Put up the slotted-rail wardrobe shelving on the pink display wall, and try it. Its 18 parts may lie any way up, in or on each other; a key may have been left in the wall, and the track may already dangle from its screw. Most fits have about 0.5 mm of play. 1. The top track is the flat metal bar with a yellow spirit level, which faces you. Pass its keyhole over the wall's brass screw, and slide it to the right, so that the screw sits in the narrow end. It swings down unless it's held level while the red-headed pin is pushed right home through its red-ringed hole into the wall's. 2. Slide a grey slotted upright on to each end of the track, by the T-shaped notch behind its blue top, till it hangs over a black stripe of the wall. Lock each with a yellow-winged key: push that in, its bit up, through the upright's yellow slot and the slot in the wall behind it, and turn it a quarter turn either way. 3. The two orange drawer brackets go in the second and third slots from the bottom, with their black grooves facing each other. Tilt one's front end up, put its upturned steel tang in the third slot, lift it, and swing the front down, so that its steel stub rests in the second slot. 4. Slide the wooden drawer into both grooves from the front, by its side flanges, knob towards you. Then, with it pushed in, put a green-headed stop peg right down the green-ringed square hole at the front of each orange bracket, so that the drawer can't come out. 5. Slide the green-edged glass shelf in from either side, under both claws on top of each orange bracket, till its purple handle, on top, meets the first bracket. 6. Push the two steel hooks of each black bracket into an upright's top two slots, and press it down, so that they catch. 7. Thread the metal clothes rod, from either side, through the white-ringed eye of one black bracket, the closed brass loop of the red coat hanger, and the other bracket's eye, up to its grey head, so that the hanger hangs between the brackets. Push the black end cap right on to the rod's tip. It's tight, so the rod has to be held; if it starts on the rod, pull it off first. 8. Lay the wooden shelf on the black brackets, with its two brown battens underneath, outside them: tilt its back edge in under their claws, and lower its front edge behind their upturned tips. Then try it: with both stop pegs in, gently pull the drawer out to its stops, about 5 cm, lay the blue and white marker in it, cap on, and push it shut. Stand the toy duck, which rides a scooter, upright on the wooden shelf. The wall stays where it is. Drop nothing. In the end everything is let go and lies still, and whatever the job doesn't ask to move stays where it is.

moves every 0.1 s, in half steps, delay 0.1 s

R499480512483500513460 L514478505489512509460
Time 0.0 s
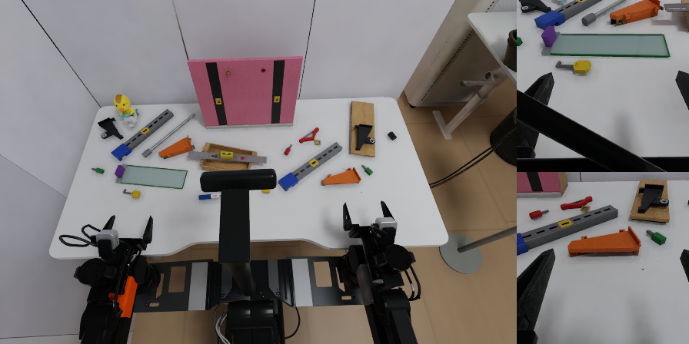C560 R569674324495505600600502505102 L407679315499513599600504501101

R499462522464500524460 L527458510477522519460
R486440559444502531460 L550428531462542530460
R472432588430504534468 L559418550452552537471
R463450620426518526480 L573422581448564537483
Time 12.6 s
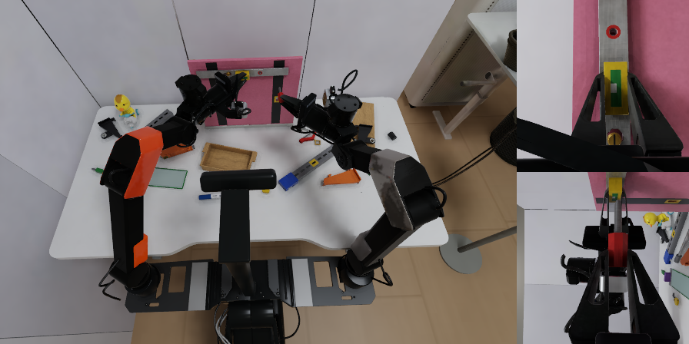C560 R510635384422500563500600501015 L487635407569498572500600502018

L518502497
L518504497498502500490
L512504499
L508504498
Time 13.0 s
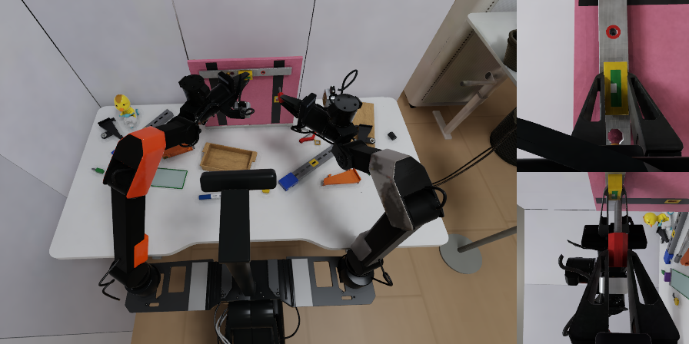C560 R510635384422500563500600501015 L489635407569498572500600502018

L506504498
L506504498
L506502498
L504502498
L500500500
hold
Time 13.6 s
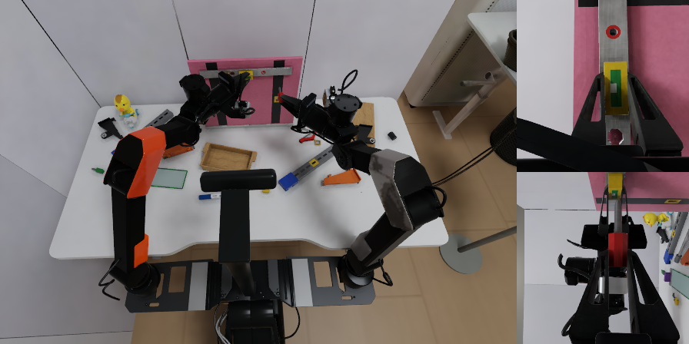C560 R510635384422500563500600501015 L489635407569499572500600501018

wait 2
R479500517
R458500531
R439502542
R431504546498498502490
R451504543
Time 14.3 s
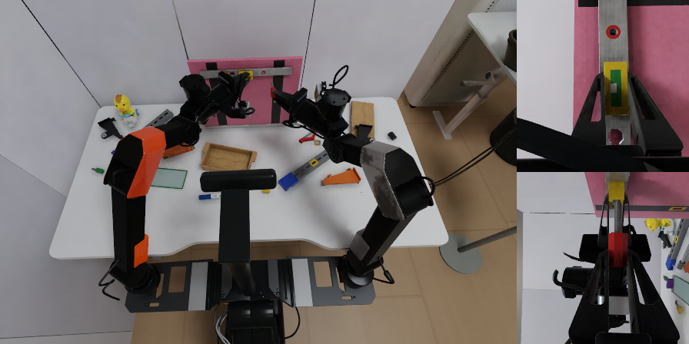C560 R503635390423499563500600501015 L489635407569499572500600501018

R476504539
R492502528
R499498522
R499500514
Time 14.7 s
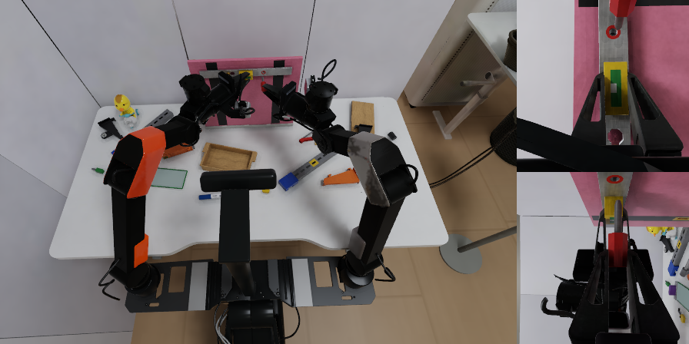C560 R498635396422499563499600501015 L489635407569499572501600501018

R499502512
R498504508
R498502504
hold
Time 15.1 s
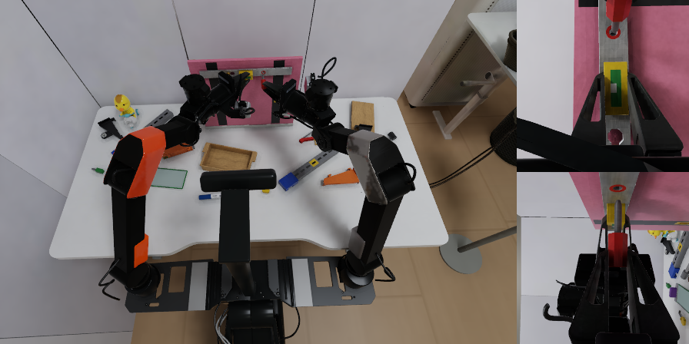C560 R498635397422499563499600501015 L489635407569499572501600501018

hold
R498500504500502500490
R496500504500504500490
R498500506498506500490
R500500506498506500490
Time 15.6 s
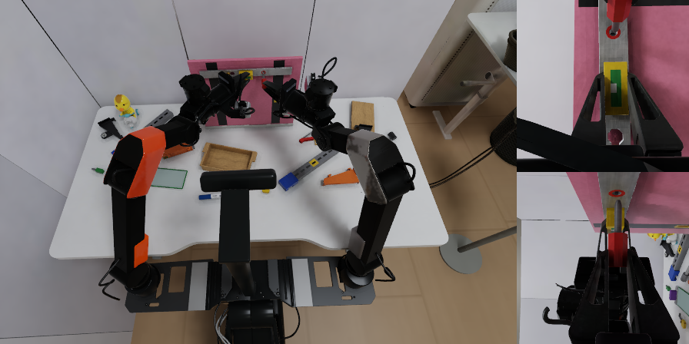C560 R499635398423499564499600501015 L489635407569499572501600501018

R500498506
R500500506
R500500506
R500500506
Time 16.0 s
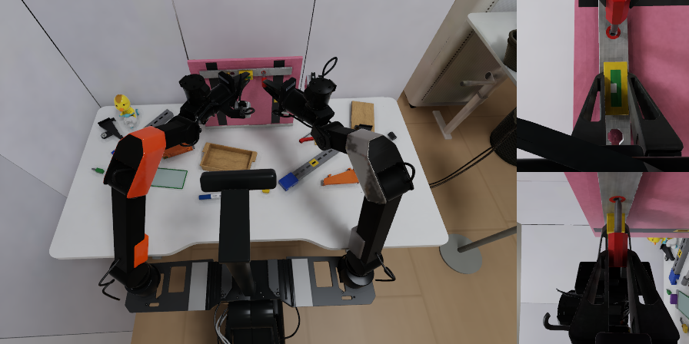C560 R499635399425499566499600500015 L489635407569499572501600501018

R500500506
R500500508
R500502508
R500502508
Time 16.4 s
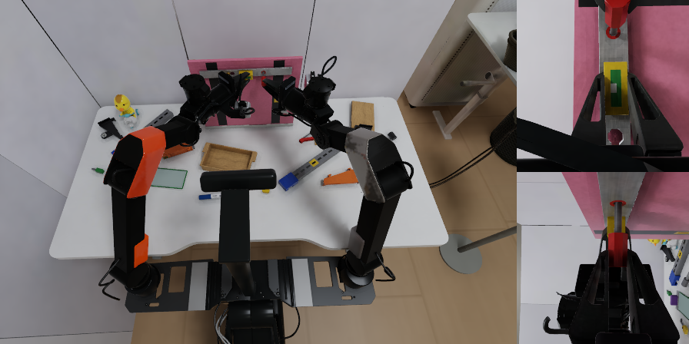C560 R498635400425499566499600500015 L489635407569499572501600501018

R500502508
R500502508
R499502510
R499502514
